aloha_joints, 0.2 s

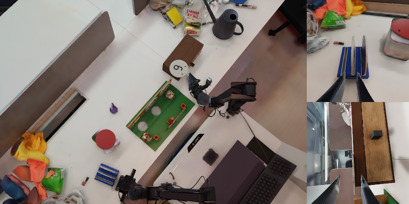R joints 37 89 12 69 63 99, 315 -265 115, 88 -46 -10, -9 5 -99, 36. L joints 40 42 14 -2 18 12, 241 438 104, 81 30 -50, 33 -94 -4, 19. Camera 152 249 1498, 16 -18 -97, -76 -65 0
[0.707, 0.727, 0.249, -0.040, 0.307, 0.210, 0.22, 0.653, 1.561, 0.208, 1.212, 1.104, 1.723, 0.41]

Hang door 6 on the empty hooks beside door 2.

[0.707, 0.727, 0.249, -0.040, 0.307, 0.210, 0.22, 0.638, 1.562, 0.232, 1.174, 1.113, 1.732, 0.43]
